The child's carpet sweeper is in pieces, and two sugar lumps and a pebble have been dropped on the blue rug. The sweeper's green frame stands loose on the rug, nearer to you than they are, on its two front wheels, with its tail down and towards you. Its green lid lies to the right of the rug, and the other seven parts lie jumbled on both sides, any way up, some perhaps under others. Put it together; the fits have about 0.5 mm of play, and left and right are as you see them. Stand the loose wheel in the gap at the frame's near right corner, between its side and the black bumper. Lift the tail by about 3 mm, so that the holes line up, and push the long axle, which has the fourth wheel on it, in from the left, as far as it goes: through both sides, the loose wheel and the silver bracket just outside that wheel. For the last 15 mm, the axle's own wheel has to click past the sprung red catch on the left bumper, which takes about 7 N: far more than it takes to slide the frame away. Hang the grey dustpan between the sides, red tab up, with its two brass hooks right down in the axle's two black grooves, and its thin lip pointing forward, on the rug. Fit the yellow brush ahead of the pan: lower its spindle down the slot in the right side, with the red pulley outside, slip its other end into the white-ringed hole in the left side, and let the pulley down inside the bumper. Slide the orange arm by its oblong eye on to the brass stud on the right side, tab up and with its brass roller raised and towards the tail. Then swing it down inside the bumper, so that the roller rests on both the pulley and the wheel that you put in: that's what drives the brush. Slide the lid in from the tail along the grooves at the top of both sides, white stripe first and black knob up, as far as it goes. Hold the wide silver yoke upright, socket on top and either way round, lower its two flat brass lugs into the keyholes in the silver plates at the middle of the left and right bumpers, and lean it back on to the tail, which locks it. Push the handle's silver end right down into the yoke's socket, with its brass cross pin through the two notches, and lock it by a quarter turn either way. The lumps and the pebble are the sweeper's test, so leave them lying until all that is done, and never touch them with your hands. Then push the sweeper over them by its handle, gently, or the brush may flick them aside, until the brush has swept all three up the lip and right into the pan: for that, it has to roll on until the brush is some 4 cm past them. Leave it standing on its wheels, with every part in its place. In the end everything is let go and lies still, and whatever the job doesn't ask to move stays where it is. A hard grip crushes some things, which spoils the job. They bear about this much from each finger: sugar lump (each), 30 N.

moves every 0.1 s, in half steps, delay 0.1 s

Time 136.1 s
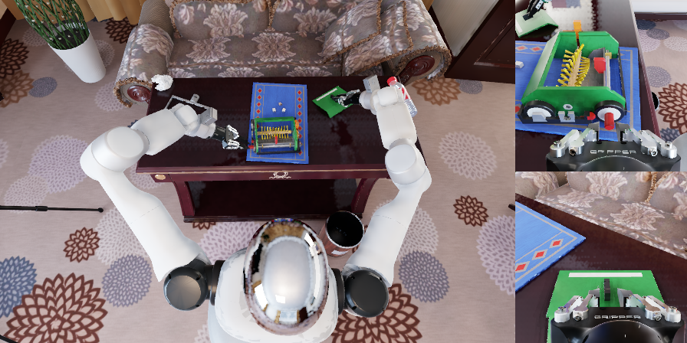C563 R591755481457566561582500557026e610681348 L497753415574567506507501400024e418648341

R493508507 L512508497
R494504504500498500474 L508504497498500500477
R496500502500498500474 L506502498498500500477
R498500500500500500484 L504502498498500500485
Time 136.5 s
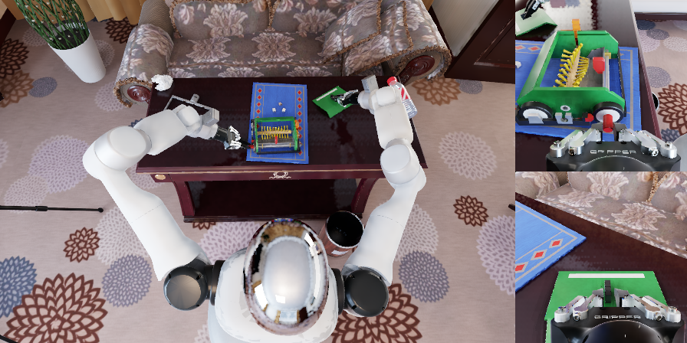C563 R590756482456566561582501558012e609683349 L499754414574567505507500400015e419649342

R498500500500500500494 L502502498500500500488
R496500500500500500494 L502502498500500500488
R498500500500500500493 L502502498500500500488
hold
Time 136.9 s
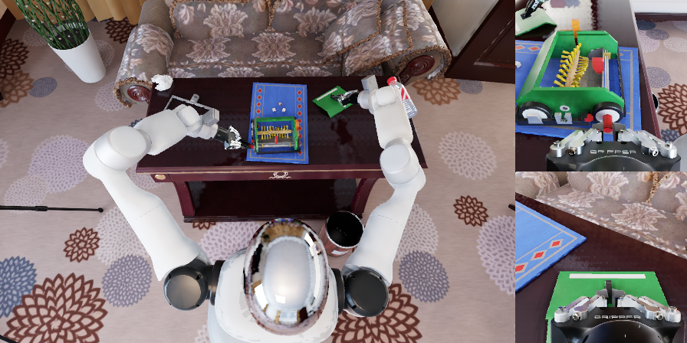C563 R590756482456566561582501558008e608683349 L499754414574567505507500400014e419649342

hold
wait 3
R500470500
R500440500
R502402502
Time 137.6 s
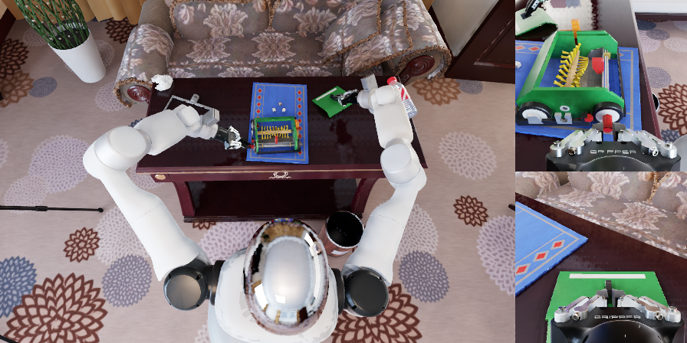C563 R589754482456566561582501558008e609681348 L499754415574567506507500400014e419649342

R504388500
R482400475504504500493
R462422451504508500493
R442458430500508504493
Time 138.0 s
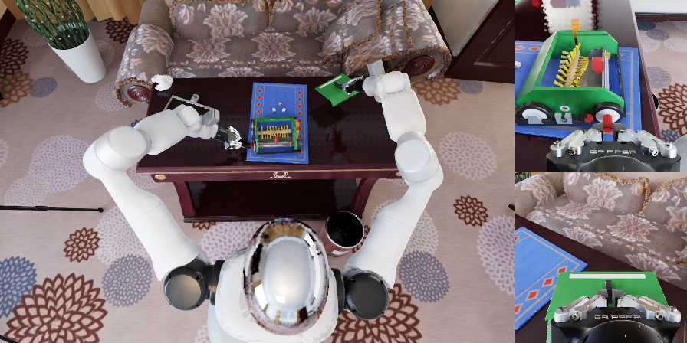C563 R589735480459565564584499554008e614669343 L499754415574567506507500400014e419649342

R434478431502506504493
R440490433502506504493
R460492455e516468469
R458488457502504502493e510468473
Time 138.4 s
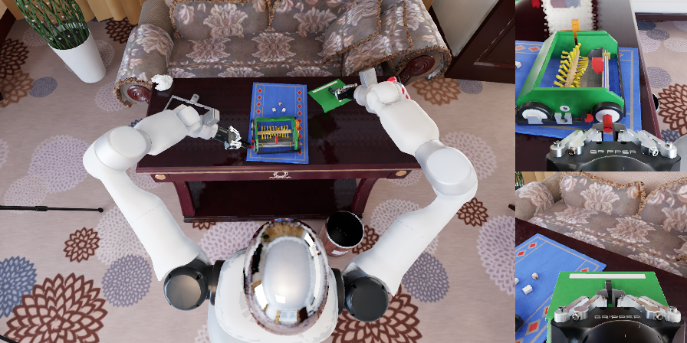C563 R580731469463564567587499549008e624659332 L499754415574567506507500400014e419649342

R464488451502508500493
R449488436502508502493
R465490461
R461490459502502502493
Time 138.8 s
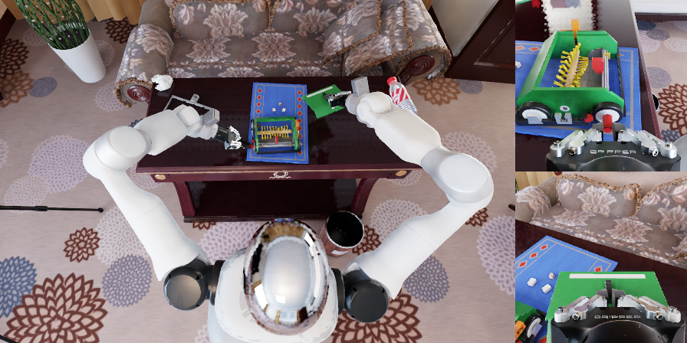C563 R573729460467563570590499543008e627654326 L499754415574567506507500400014e419649342

R464486453502508502493
R449484440502508504493
R461486461
R465490461502504502493
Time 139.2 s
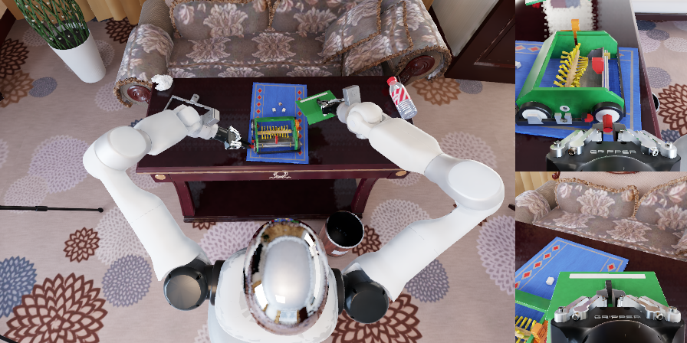C563 R565727450469562573592500539008e630652321 L499754414574567506507500400014e419649342

R466486453504510502493
R449484438504508502493
R465490459e495480490
R465490461502504502493e491480493
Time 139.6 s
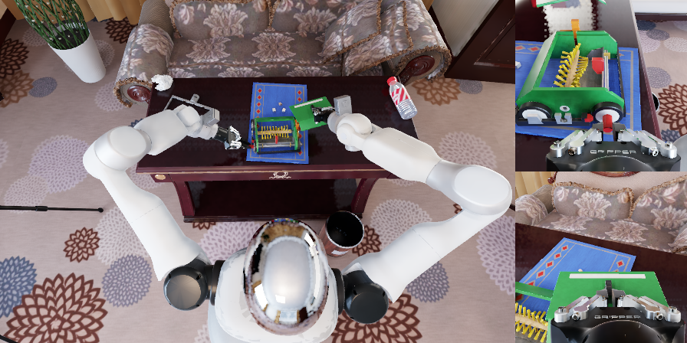C563 R559725441474560575594500533008e631650318 L499754414574567506507500400014e419649342

R466488455502510500493
R449490440502508500493
R461488461
R465490461502504502493
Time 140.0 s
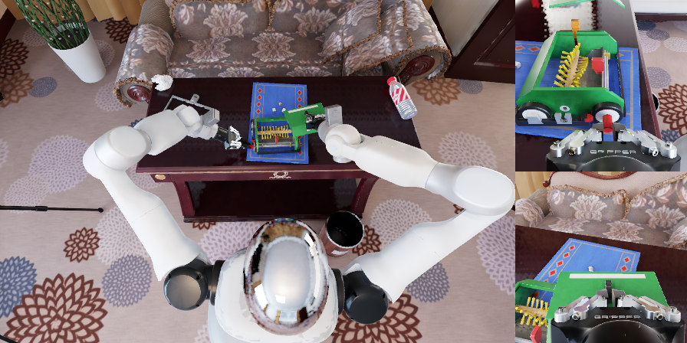C563 R552723433478559578596500527008e630646317 L499754414574567506507500400014e419649342

R464486453504510502493
R447486440504508502493
R463490459
R465490461502504500493
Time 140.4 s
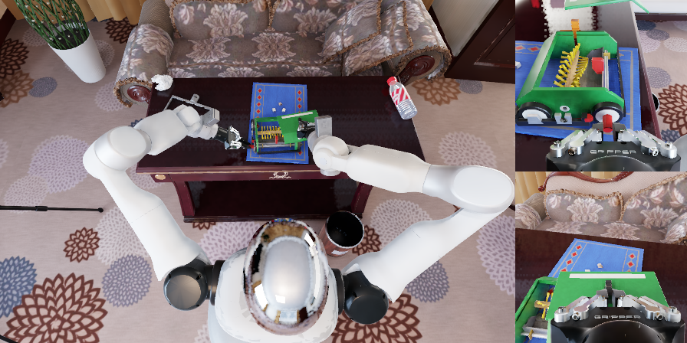C563 R544722422482557580598501522008e627643318 L499754414574567506507500400014e419649342

R464486455502510502493
R445486440504506502493
R465490463e471476508
R465492461502504500493e467474511
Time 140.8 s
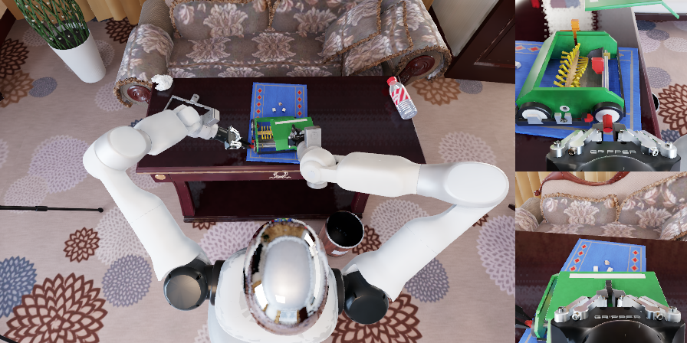C563 R537720413486556582599501516008e622640320 L499754414574567506507500400014e419649342

R464486455502510502493
R447486442502508502493
R465488465
R470514470504502500493
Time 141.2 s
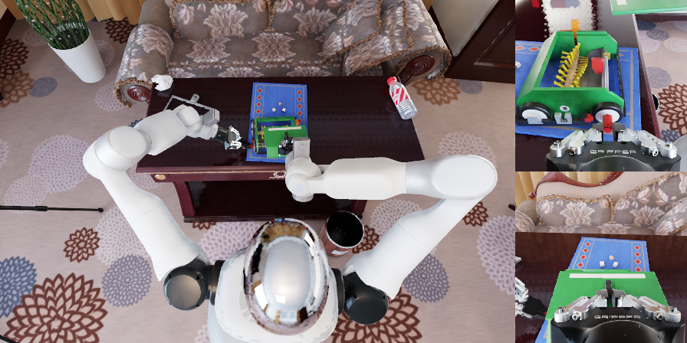C563 R530718404491555583600502510008e613635324 L499754414574567506507500400014e419649342

R475538466504506500493
R469548462500504500493e454516548
R483550483e471526542
R492552499
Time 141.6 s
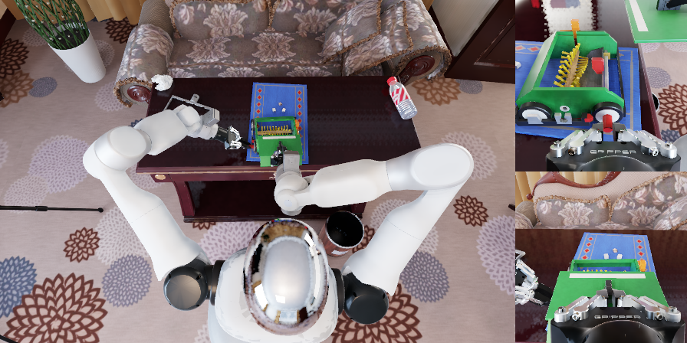C563 R526724398494553585600502506008e605636331 L499754414574567506507500400014e419649342

R502554502
R502544502
R502528502
R500520506
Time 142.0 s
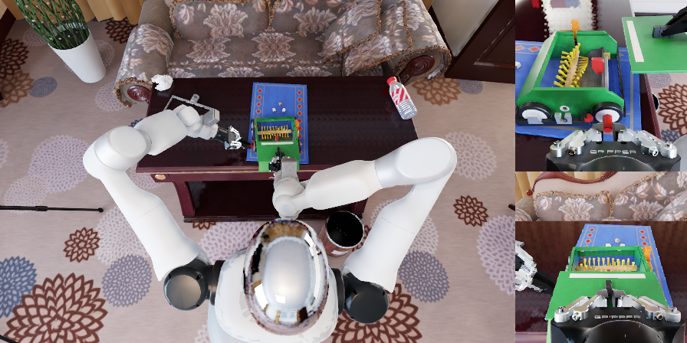C563 R525733398493553584600502506008e601640336 L499754414574567506507500400014e419649342

R501518512
R501518512
R501516510e505524514
R501514510e507526513
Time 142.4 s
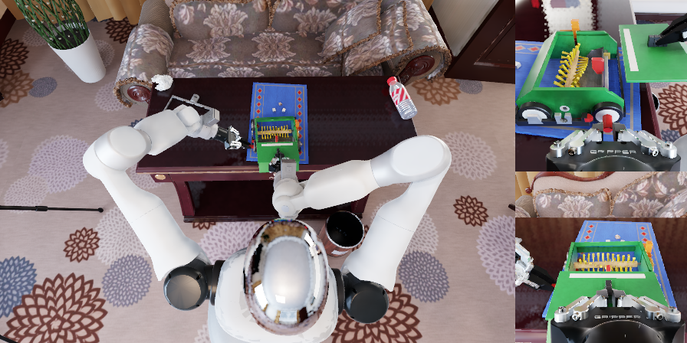C563 R525737399493553584600502506008e600642338 L499754414574567506507500400014e419649342

R501516508
R501512510
R501508508
R500504504
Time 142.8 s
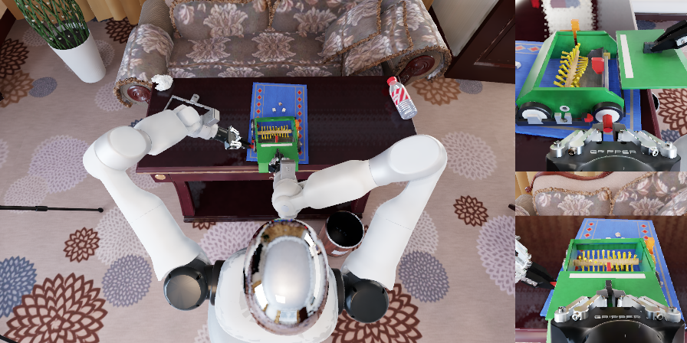C563 R525739400494554584600502506008e601645340 L499754414574567506507500400014e419649342

Re506508502
Re506508502
hold
R500498504
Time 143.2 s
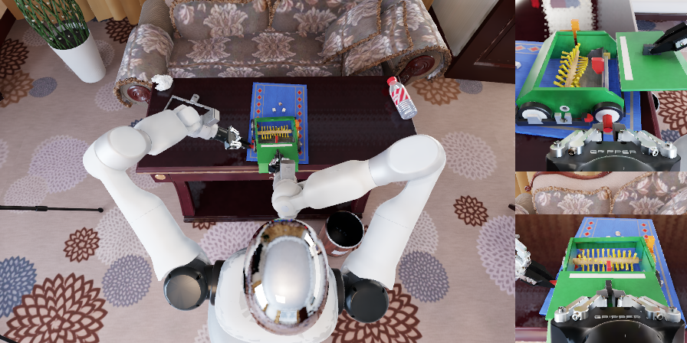C563 R525740400494554584600502506008e601646341 L499754414574567506507500400014e419649342

R500498504
hold
hold
hold
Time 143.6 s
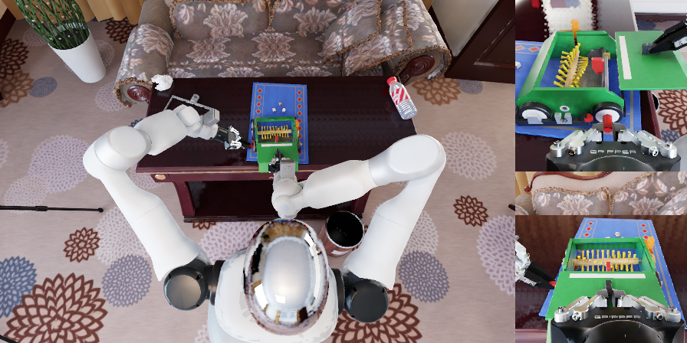C563 R525740401494553584600502506008e601646341 L499754414574567506507500400014e419649342

hold
R500500506
R503500514
R503500518498498500493
R503502518496496498493
R505508510
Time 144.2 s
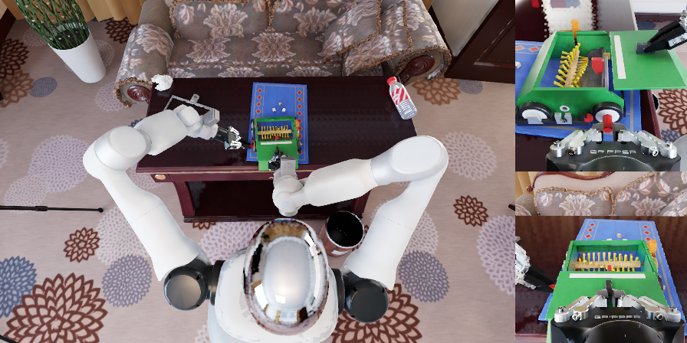C563 R525740403492554584600502508008e602647340 L499754414574567506507500400014e419649342

R504512504
R504510500e508516505
R506506500e512514503
R504504500
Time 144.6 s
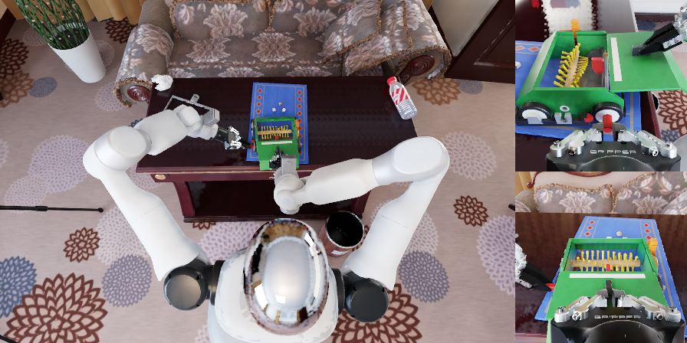C563 R525741404492555583600502508008e604648340 L499754414574567506507500400014e419649342

R502504498500500498493
R500504498502502496493
R500504498
R498504502
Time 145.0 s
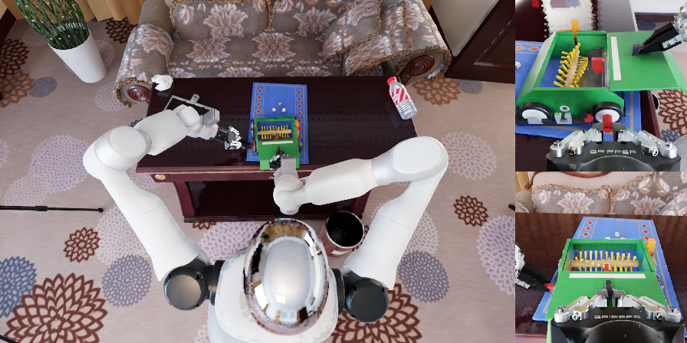C563 R526741404494554584600501507008e604649341 L499754414574567506507500400014e419649342

R499502508
R499502510
R499502510
R498502506
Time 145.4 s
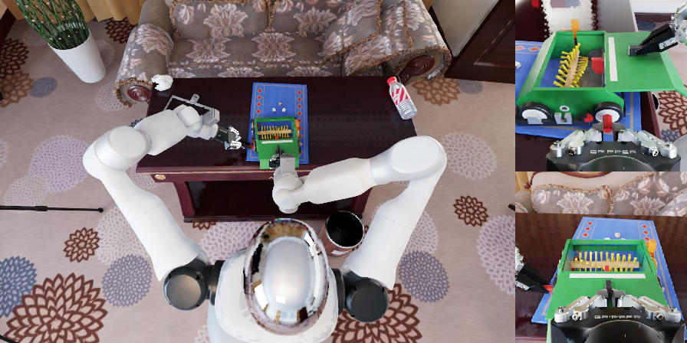C563 R526741406494554584600500507008e603649341 L499754414574567506507500400014e419649342

hold
hold
hold
R500502502500500498507
R500502504500500500500
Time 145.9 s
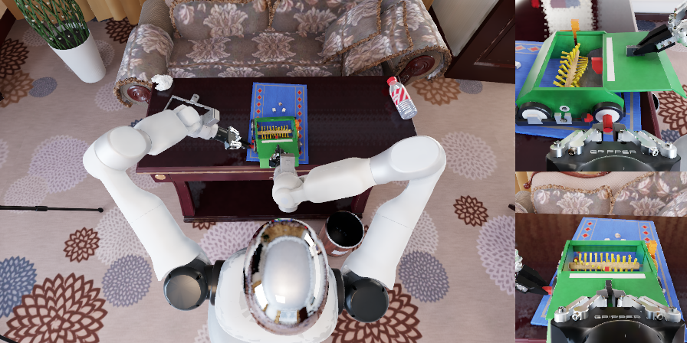C563 R526741407494554584600500507008e603649342 L499754414574567506507500400014e419649342

R498502506502500502500
R498502506506500502500
R499502514
R499502518
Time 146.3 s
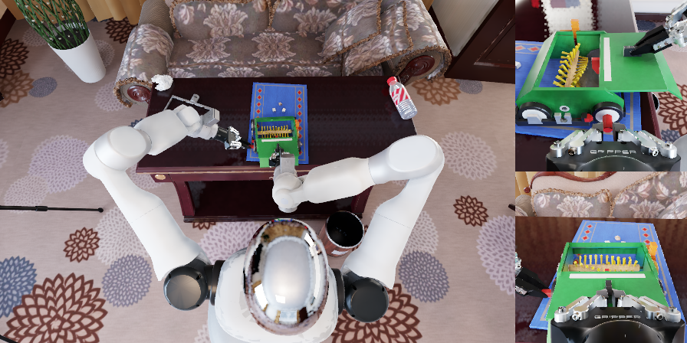C563 R526742408494552585600501507008e602650342 L499754414574567506507500400014e419649342

R499500518502500500500
R499500514
R499502514e506514505
R499500516e508516503
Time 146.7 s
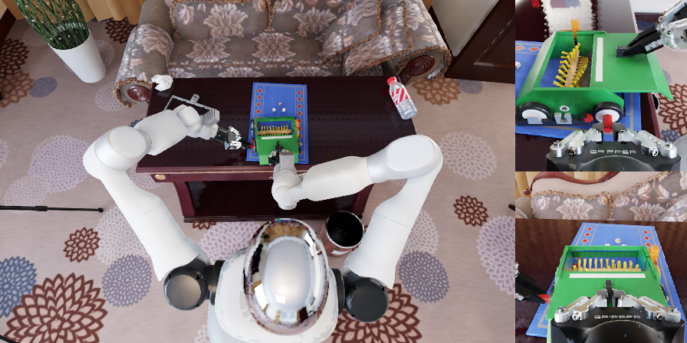C563 R525742411494551586600500507008e602650343 L499754414574567506507500400014e419649342

R499500516
R499500514
R499500508
hold
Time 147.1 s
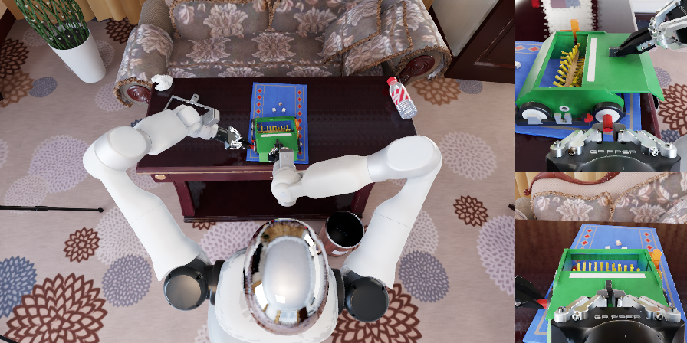C563 R525742414494551586600500507008e602652343 L499754414574567506507500400014e419649342

hold
hold
R500500504
R500500506
R499500508498500500500
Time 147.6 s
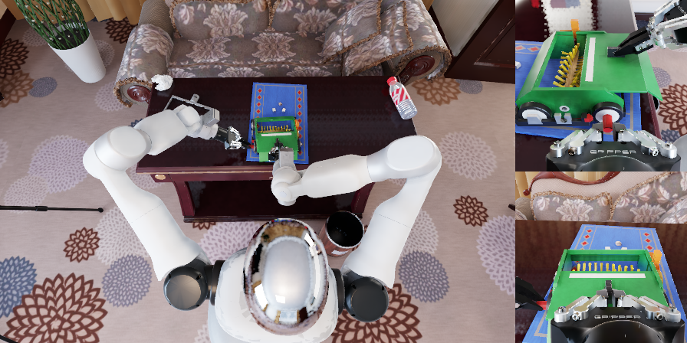C563 R525742414494551586600500507008e603652343 L499754414574567506507500400014e419649342

R499500510496498500500
R498500522
R497500534
R497500540
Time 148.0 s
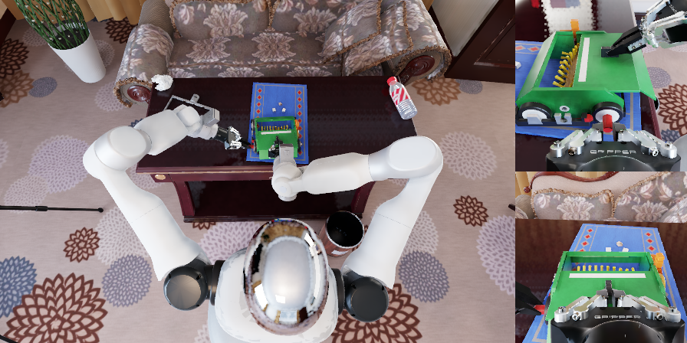C563 R525742418493553585600500508008e603653343 L499754414574567506507500400014e419649342

R497500536
R498500526
R498500520
R499500518
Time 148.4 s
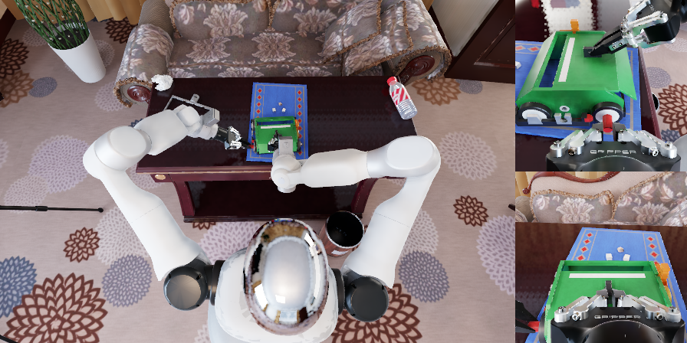C563 R525742424493553585600501508008e603654344 L499754414574567506507500400014e419649342

R499500518
R499500514
R499500512
R499500514
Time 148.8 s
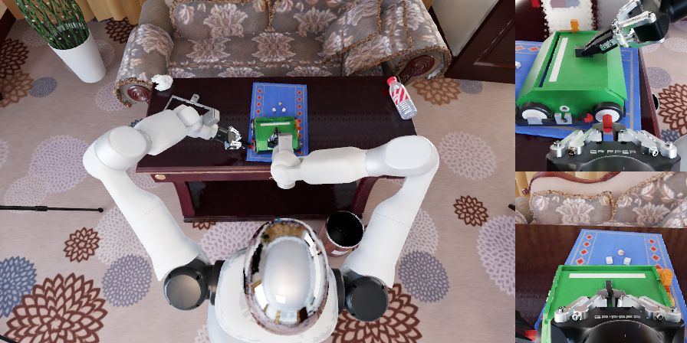C563 R524742427493553585600501508008e603655344 L499754414574567506507500400014e419649342

R499500514
R499500508
hold
hold
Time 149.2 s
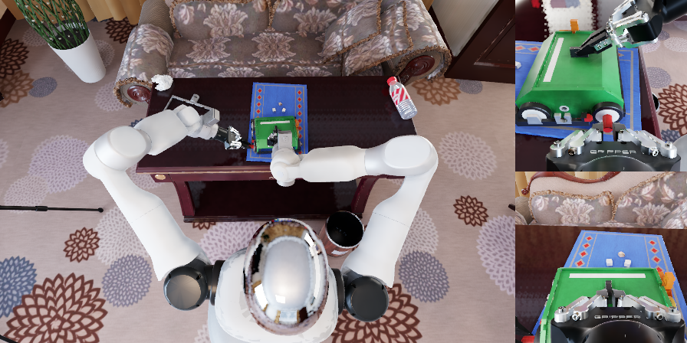C563 R524742429493553585600501508008e602655345 L499754414574567506507500400014e419649342

hold
hold
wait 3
R500500500498500500514
R500500500498500500511
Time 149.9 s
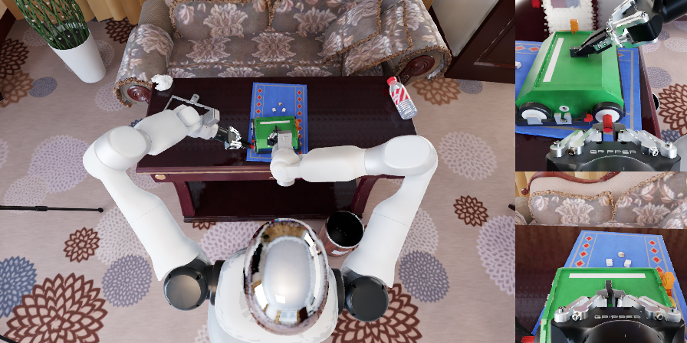C563 R524742429493553585600500508009e602655345 L499754415574567506507501400014e419649342

R500498500500500500508
hold
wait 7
R504484476 L500500500500500500514
R506470451 L500500500500500500513
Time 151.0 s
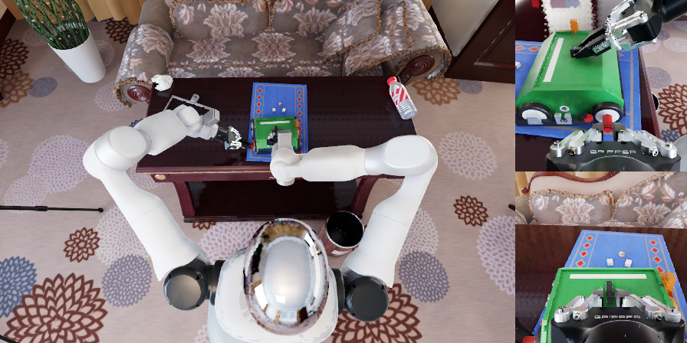C563 R524742429493553584600500508018e603654344 L499754414574567505507500400014e419649342

R514462449498488498500 L500500502500500500511
R525462458494478496500 L501494508
R544466478492472495500 L480476506
R547474490491468493500 L458458503
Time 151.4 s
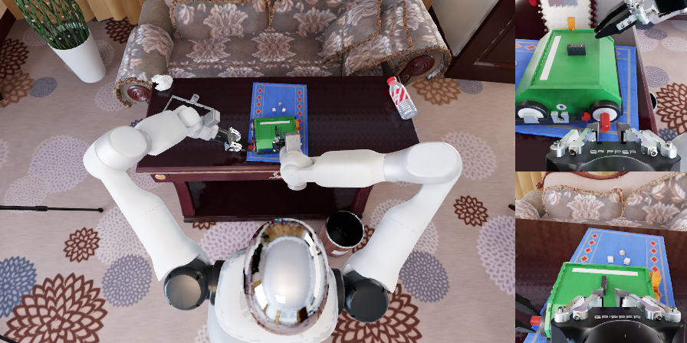C563 R527735420485556581598499519018e613650335 L499754413574567504506499400025e419648342

R556478499491470493500 L441456519503502510487
R554478500489468493500 L438468531506504520487
R558476503489468493500 L448478548510506527486
R561474505491470493500 L454490554509506531493
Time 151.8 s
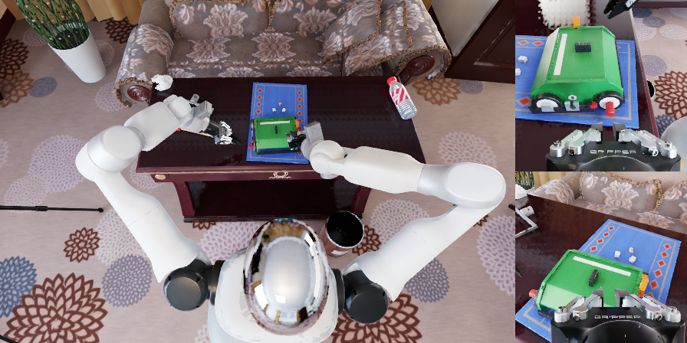C563 R536731418468564570589496545018e628648320 L488748416567574504503502400014e419644339

R559474505491470493500e528490446 L460496555509506533500
R557474505491470493500e515482457 L458496558511508535500
R561474509491470491500 L456496556511508535508
R561476507491470493500 L457494558511508533508
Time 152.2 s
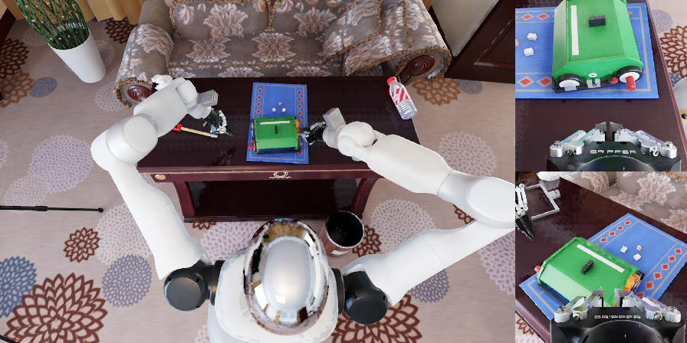C563 R545726416456571555575495566018e634646309 L480748426548588505496508400008e429640343

R561474509491470493500 L456496556509508533510
R561476507491470493500e472460498 L456498556509508533506
R559476509491470491500e461450509 L458496558509508533507
R563478509491470489500 L458496556509506535505
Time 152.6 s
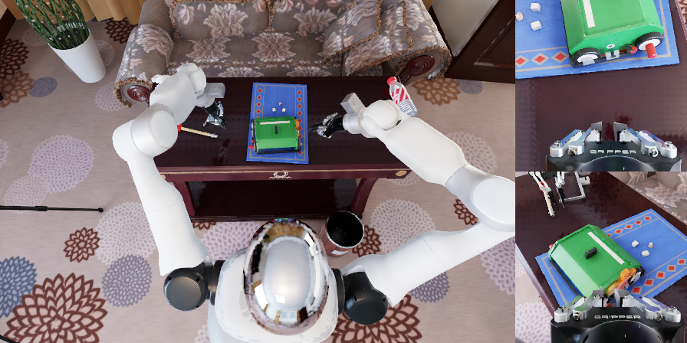C563 R553723415448575540558497581018e633643307 L472748435528596507488511401017e439639347

R561476509491470491500 L458496556511508535507
R559478509491468491500 L460496553511508533505e538518521
R537488511496482494500 L458498554509508533507e532526522
R517496513 L464498555509508531505
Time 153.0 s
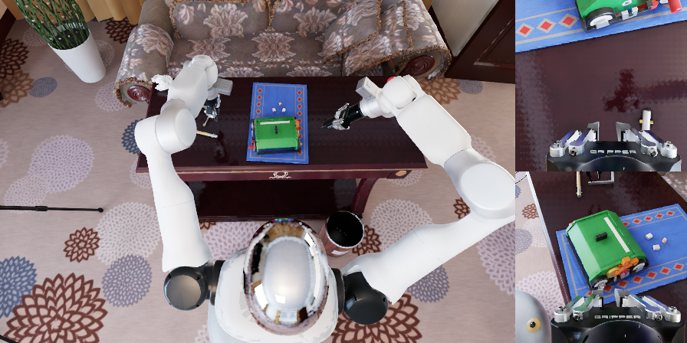C563 R565717415446582520535500594018e627639312 L461748446500599513478513403026e451642352

R504504502 L466496557509508533500
R502504500 L460494553509508533500
R502504500 L477494534508504519500e509522511
L478496530505504518500e499522510
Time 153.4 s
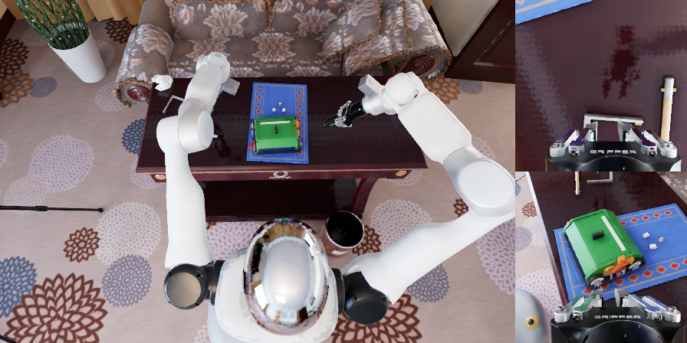C563 R566717416446582520534500594018e626639313 L455748456479596519470512405029e460648356

L478498532505504518500
L480500532505506518500
L490496521505504512500
L487496519503502510500
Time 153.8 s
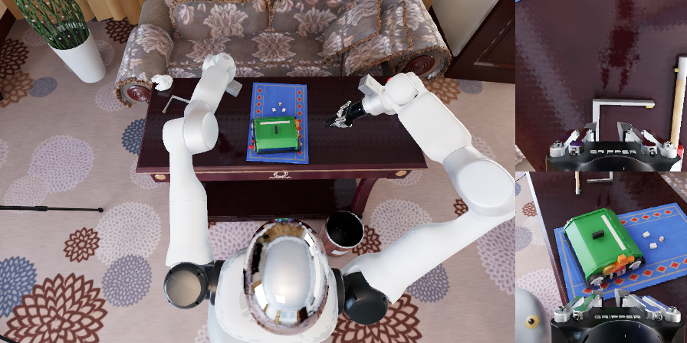C563 R566718416446582520534500594018e626639313 L450748461468592522465511407029e461652358

L487498519503502510500e495522508
L487498517503502510500e489522507
L493500515502502506500
L491498515502502506500
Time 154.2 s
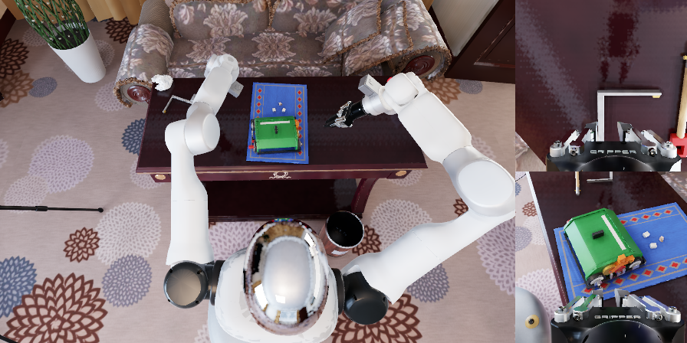C563 R566718416446582520534500594018e626639313 L448748464461589525463509408029e462656360

L491498515502502506500
L491498515503502508500
L493498511502502506500
L498498506e488508501
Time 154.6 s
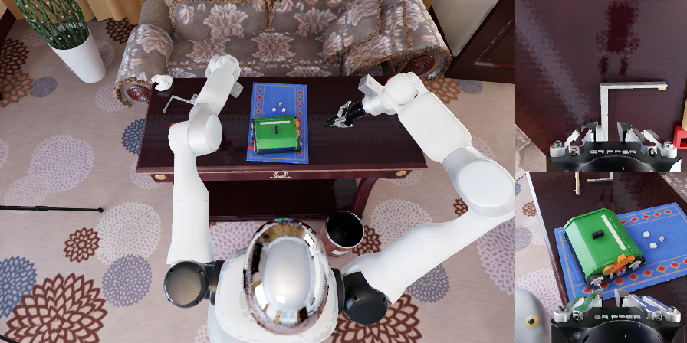C563 R566718416446582520534500594018e626639313 L446748467458587526461509408029e463658361

L498496502e486506501
L502502500
L500502500
hold
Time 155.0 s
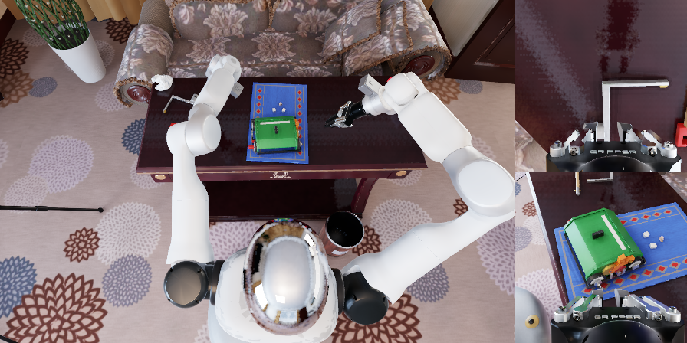C563 R566718416446582520534500594018e626639313 L446748467457586527461509409029e462659361

hold
hold
L491516507502498500500
L483530511502496500500
L481536510
